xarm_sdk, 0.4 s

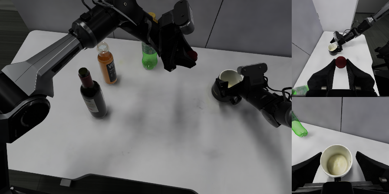R 487 -256 88, 79 32 -52, 37 -93 0, 98. L 395 -80 270, 8 -77 -63, -99 -12 2, 30. Camera 21 -29 689, 50 8 -86, 16 -99 0
right.set_servo_cartesian([487.5, -255.8, 88.1, -179.6, -58.5, 21.7])
right.set_gripper_position(843)
left.set_servo_cartesian([395.2, -80.5, 270.4, 178.2, -50.7, -82.0])
left.set_gripper_position(253)

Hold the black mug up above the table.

right.set_servo_cartesian([488.1, -254.8, 85.8, -180.1, -57.6, 22.1])
right.set_gripper_position(489)
left.set_servo_cartesian([396.5, -80.3, 273.2, 178.2, -51.3, -81.7])
left.set_gripper_position(0)
